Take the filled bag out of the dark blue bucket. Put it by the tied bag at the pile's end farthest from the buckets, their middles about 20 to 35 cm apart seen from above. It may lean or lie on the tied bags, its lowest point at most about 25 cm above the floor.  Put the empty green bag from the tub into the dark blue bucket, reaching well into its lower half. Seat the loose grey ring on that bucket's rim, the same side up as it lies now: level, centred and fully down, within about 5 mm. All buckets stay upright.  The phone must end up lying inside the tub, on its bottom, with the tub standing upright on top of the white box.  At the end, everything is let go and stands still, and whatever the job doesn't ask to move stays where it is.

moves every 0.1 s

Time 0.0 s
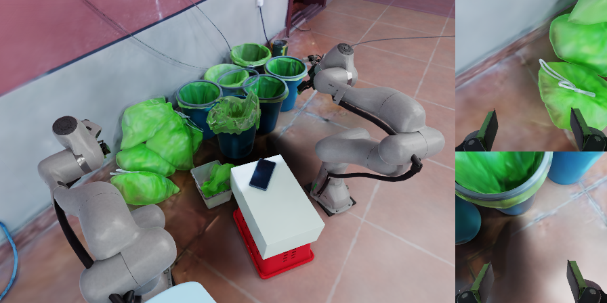C546 R598710562478587544590500545087e653667421 L362713445479589541590501544088e442665319

R489497497498500499500 L505501501499504500460
R478494494497500498500 L510502502499509501460
R464491491495501498500 L516504503498514501460
R453487488493501498500 L521505503497518501469
R451486489492501498500 L523504502497519501484
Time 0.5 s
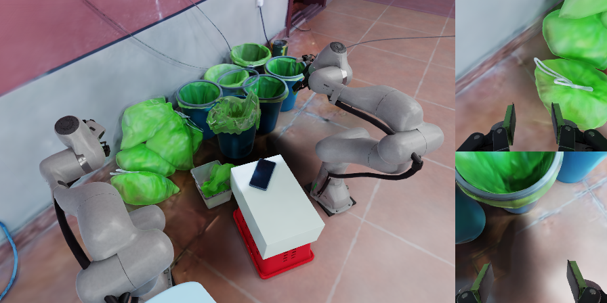C546 R590708559481588542590498544087e652665423 L366715447482589541594503533044e440665318

R449485489491501498500 L523504501497520501493
R449485490491501498500 L523503500497520501500
R449486490491501498500 L523503499497520501500
R448486489490501497500 L523502499498520501500
R448486488490501497500 L523501499498520501500
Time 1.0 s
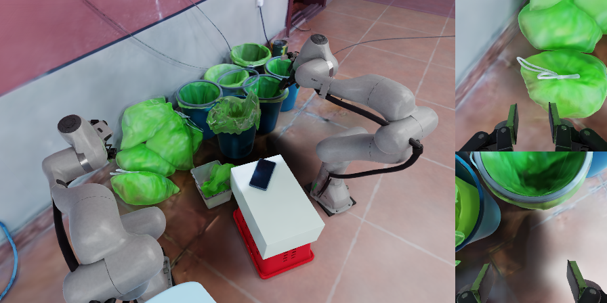C546 R573704555484592535590498544087e648656431 L373717448490591540599506511041e434665315

R448485488490501498500 L523501499498520501500
R448485488491502498500 L523501498498520502500
R448485488491502498500 L523500498498520502500
R448485487491502498500 L523500498497520502500
R448485487490501498500 L522500497497520502500
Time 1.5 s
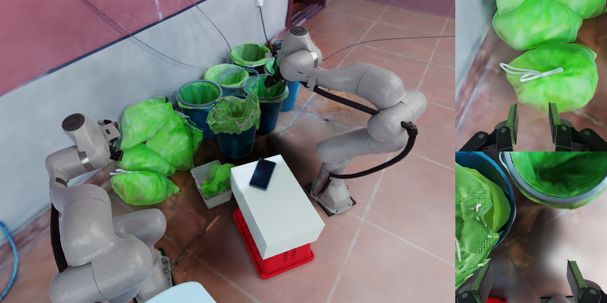C546 R556699551489595528590498544087e641649441 L381719450497592539599508487041e428665313

R447485487490501498500 L522500497497520502500
R448485487490501498500 L520499498497520502500
R461489491492502498500 L523499499497522502500
R475492494494502499500 L525500500496525502500
R488495497496501500500 L527500500496527502500
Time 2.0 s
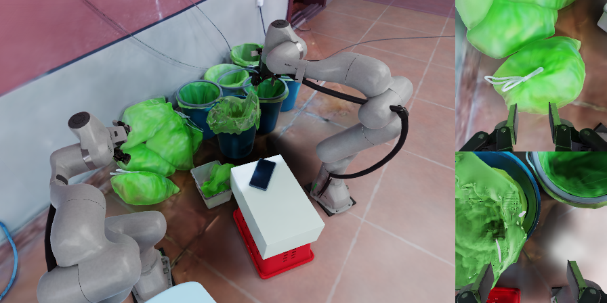C546 R542696548492597521590498544087e634644451 L390721450505594535592510462041e421665312

R495496497497501501500 L528501501495528502500
R498496496 L527501502495528503500
R499496495 L526502503494529503500
R498496496 L525503504494529504500
R499498497 L525503504494529504500
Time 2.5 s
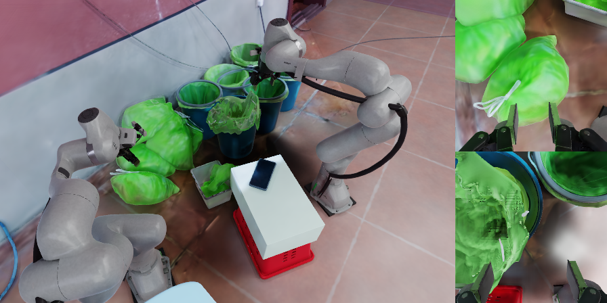C546 R541695547491598519590499543087e633643452 L402723451513595528573510432041e411663314

R499499498 L524504505495528504500
L524504504495528504500
L524505504496528505500
L524506504497528505500
L524507504498529505500
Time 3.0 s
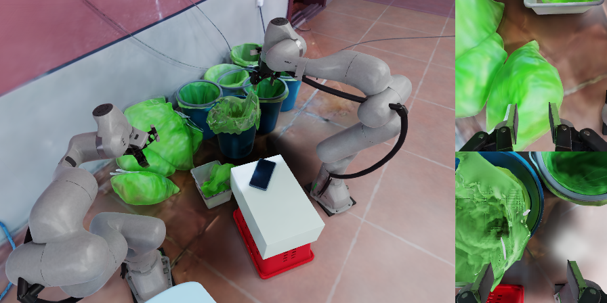C546 R541695547491598519590500543087e633643452 L413726453516597519546510412041e402659320

L524508504498529505500
L523509506499529505500
L523509507500528505500
L524510509501528506500
L524511510502528506500
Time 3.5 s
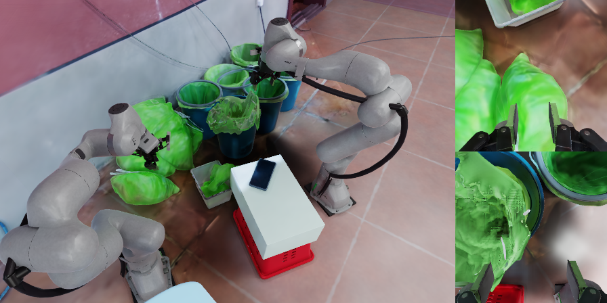C546 R541695547491598519590500543087e633643452 L423731454517598513512511401041e396655327

L525513510503528506500
L525514510503528505500
L525515509503528505500
L525516508503528505500
L525517508503529505500
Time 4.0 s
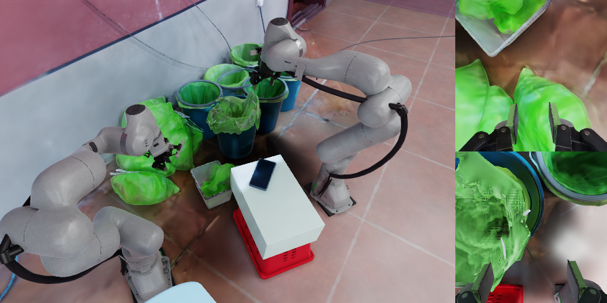C546 R541695547491598518590500543087e633643452 L434736456515598511477514404041e392651335

L526518507504529505500
L526518507504529505500
L526518507504528505500
L526518507503528505500
L526517507503528505500
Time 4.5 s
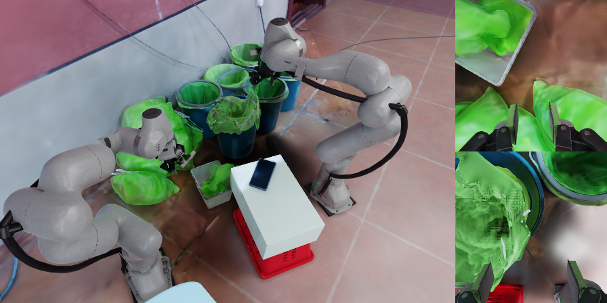C546 R541695547491598518590500543087e633643452 L445743458513599510445515418041e391647345

L526517508503528505500
L526517509503528505500
L517511508503521504500
L516509509502519503500
L514507509502518503500
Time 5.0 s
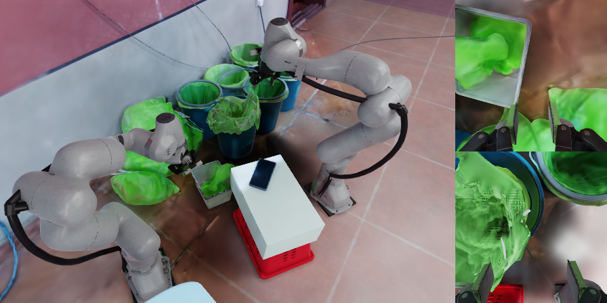C546 R541695547491598518590500543087e633643452 L453749459511599509423514437041e392644353

L514506509503518503500
L510504509502513503500
L509503508502511503500
L508503508502510502500
L508502508502511502500
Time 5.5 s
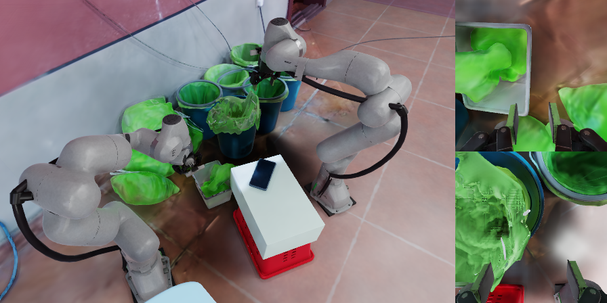C546 R541695547491598518590500543087e633643452 L458751459510599509415513450041e394643358

L508503508502511502500
L508503508502510502500
L508503508502510502500
L506502507501508502500
L503500507501506502500
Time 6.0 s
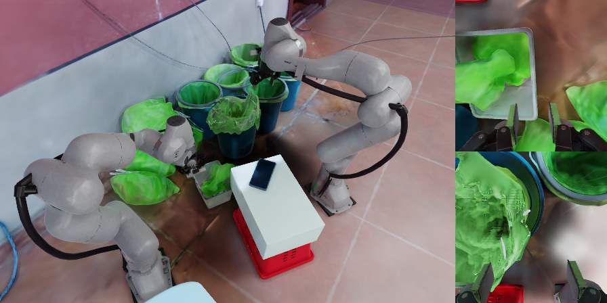C546 R541695547491598518590500543087e633643452 L461753460510599509410513458041e396642361

L501498507501504501500
L500498507501503501500
L500497506
L500498505
L500498504
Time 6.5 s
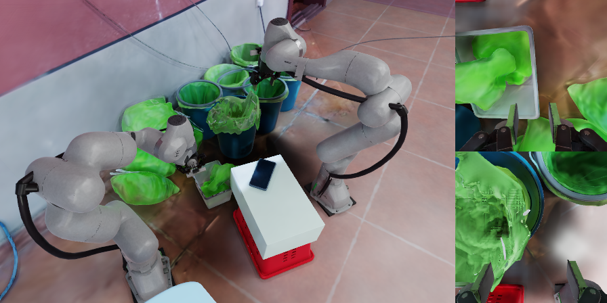C546 R541695547491598518590500543087e633643452 L461753461509599509409512460041e396642362

L500499503
hold
hold
hold
hold
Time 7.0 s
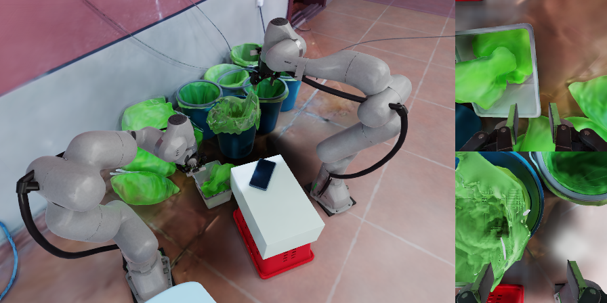C546 R541695547491598518590500543087e633643453 L461753462509599509409512461041e396642363

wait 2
R495506506497500497492 L501511500499499499500
R491512512494500495492 L503522501498497499500
R484521520489500491492 L505537502497496498500
R478525527485501488500 L507548501496495498500
R478522528485501488500 L508545499495495497500
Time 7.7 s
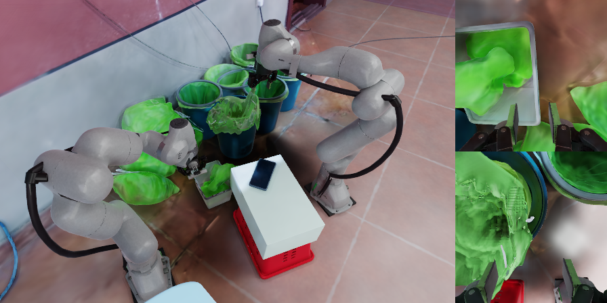C546 R538702549496599510590499543079e628641461 L461761463509599508410511459041e401640369

R480523529487501488500 L508547499496496498500
R484524528488501489500 L508546499497497498500
R491527521492501491500 L508546499499498498500
R497528514495501493500 L506544498499498498500
R502520509498500495500 L504533497
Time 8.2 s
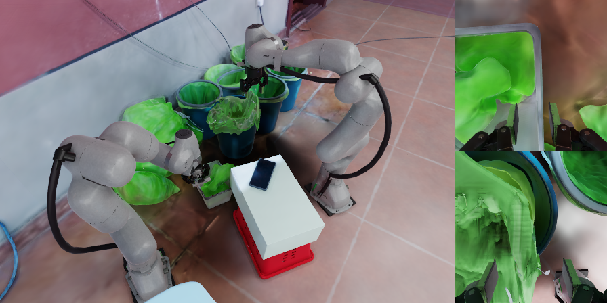C546 R532714556505600496590497543079e618640478 L464777464509599506410511457041e412640380

R505516506501500496500 L502522497
R506514506502500498500 L502513497499498498500
R506516505503501498500 L502507497500498497500
R507516505503501498500 L502504498500498497500
R507513505502501498500 L501503498500498497500
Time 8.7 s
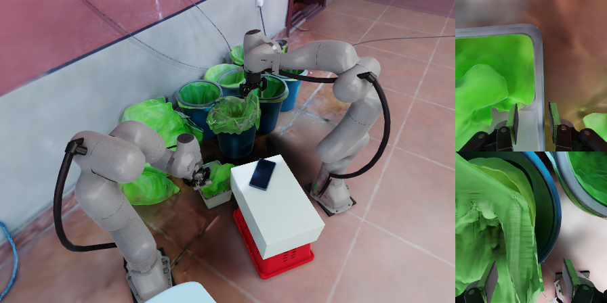C546 R532720555506600495590497543079e617640480 L464782464509599506410510457041e417640384

R507510505502500498500 L501503497499498497500
R506509506503500498500 L501503496499498498500
R506509506503500498500 L501502496
R506509506503500498500 L501502497
R506509506 L501502497
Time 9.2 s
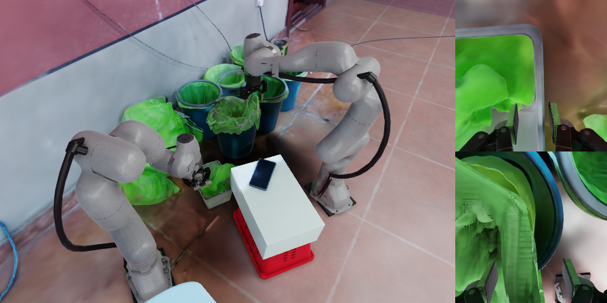C546 R533724555506600495590497543079e617640480 L464782464509599505411511456041e417640385

R506506506 L500502497
R506503506 L500502497
R505501506502500498460 L500501497500500499460
R505499506502500498460 L500501497500500499460
R505499507502500498460 L500500498500500499461
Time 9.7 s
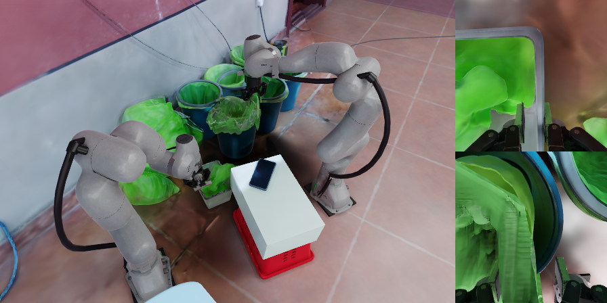C546 R533726556507600495590496543056e617640480 L465783464511599505411512455017e417640385

R504499506502501499460 L500499499500500500476
R503499504501501499460 L500499500500500500492
R501499502501500500461
R500499501500500500472
R500499500500500500487
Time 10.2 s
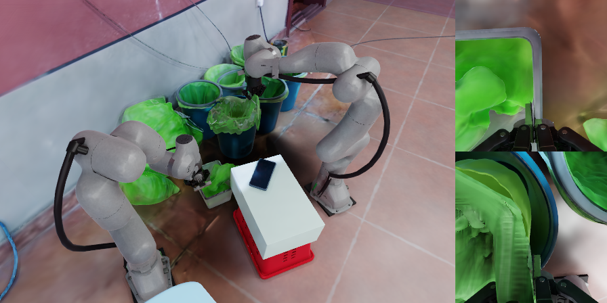C546 R534726557508600497590495543010e617640480 L464783463511599505411512455004e417640385

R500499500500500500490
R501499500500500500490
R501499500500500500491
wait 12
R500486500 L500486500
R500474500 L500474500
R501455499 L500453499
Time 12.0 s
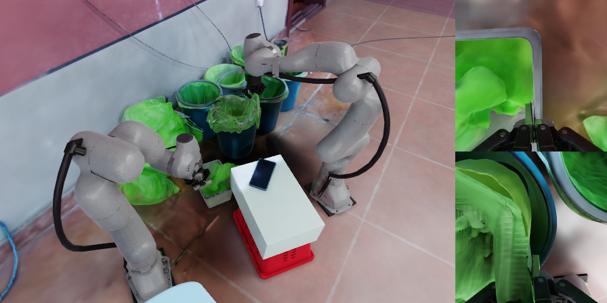C546 R534722557508600497590494543008e617640479 L465780463510599505411511456004e415640382

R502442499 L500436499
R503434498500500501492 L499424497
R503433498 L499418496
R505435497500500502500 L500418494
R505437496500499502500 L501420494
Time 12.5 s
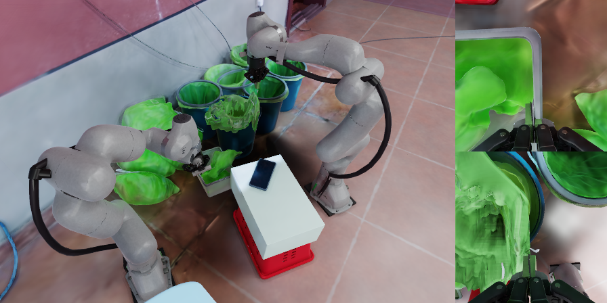C546 R535698556506600500591494542000e619640476 L466754463512599504411512456004e401640369

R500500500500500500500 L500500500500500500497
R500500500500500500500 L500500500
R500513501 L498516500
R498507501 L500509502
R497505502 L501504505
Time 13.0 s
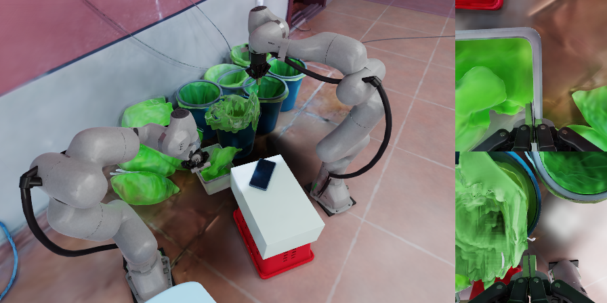C546 R536694555506600500591494541000e619639475 L466749461512599504411513456004e397641365

R497505502 L501504505
R497505502 L501504505
R496516502499504500540 L501504505
R494527501498509500540 L501503505
R493540501497513500540 L502502504
R492549500496516500540 L502501503
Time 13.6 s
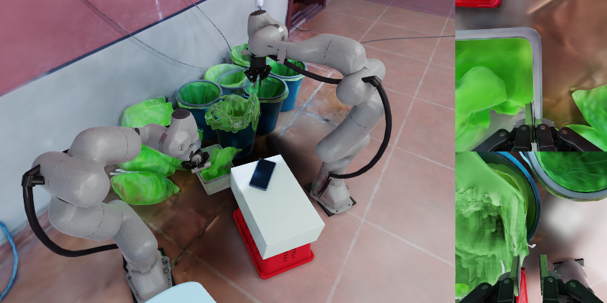C546 R536700556507600499594493534031e619640476 L466751462511599504411512456004e399641366

R492541499496512500540 L502500502
R492541497496508501540
R493538496497505501529
R493530495497503502517
R494529494497502502500
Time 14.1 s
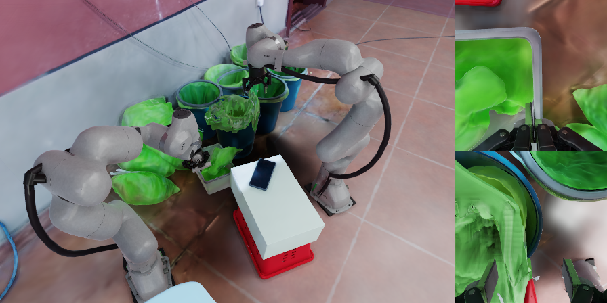C546 R537713556509600497596492526079e619640477 L466751463511599504411512456004e399641366

R494527494497502502500
R494526494498502502500
R494524494498501503500
R493519494498501503500
R493516494497501503500
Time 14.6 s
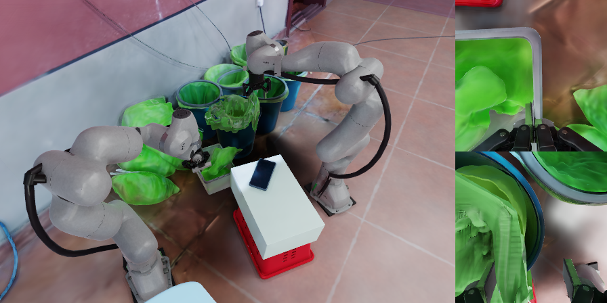C546 R537721556509600497596492525079e618640477 L466751462511599504411512456004e399641366

R493513494497501502500
R493513493497501502500
R493513494497501503500
R492514494498501503500
R492513494498501503500
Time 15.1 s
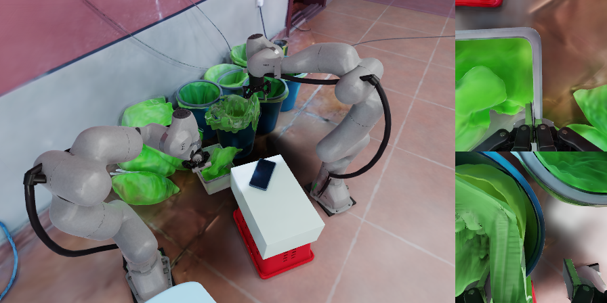C546 R537724556509600497596492525079e618640477 L466751462511599504411512456004e399641366

R492510494497501503500
R493507494497501502500
R492505494497501502460
R492504495497501503460
R492504495497501503460
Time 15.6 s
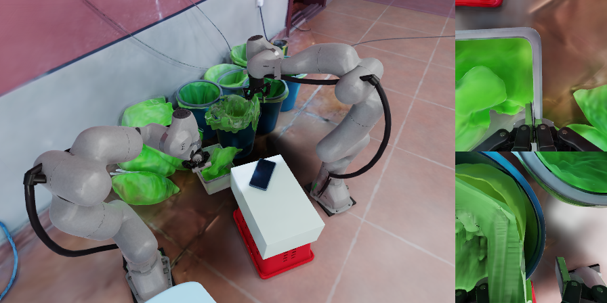C546 R537725556509600497596492525056e618640477 L466751462511599504411512456004e399641366

R492504495497501503460
R493504496498501502460
R495503498499500501460
R497502499499500500472
R498501499500500500488
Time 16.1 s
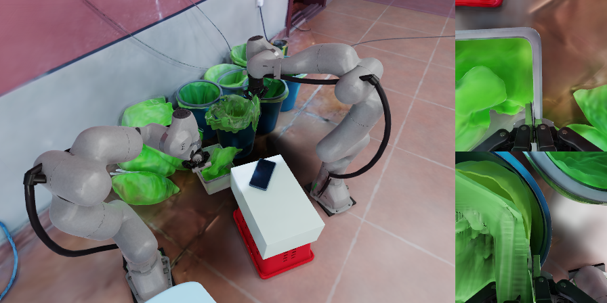C546 R536726555507600495597495525009e618640477 L466751462511599504411512456004e399641366

R498501499500500500491
R498501499500500500492
R498501500500500500492
R499501500500500500493
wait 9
R499488500 L500487500
R500476500 L501475499
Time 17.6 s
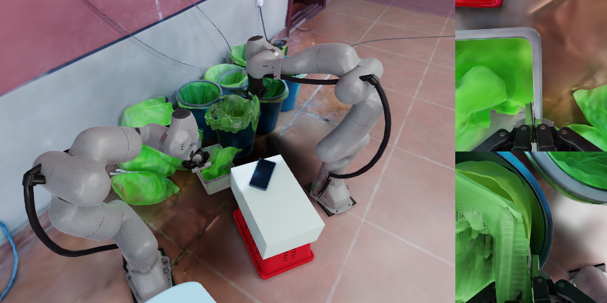C546 R535726555506600496597495525006e618640477 L466750462512599504411512456004e398641365

R500456500 L503454498
R502438499 L504436498
R505426499 L506424498
R508421498500500501493 L507420498502498501497
R512421497501501502493 L507420499502497501497
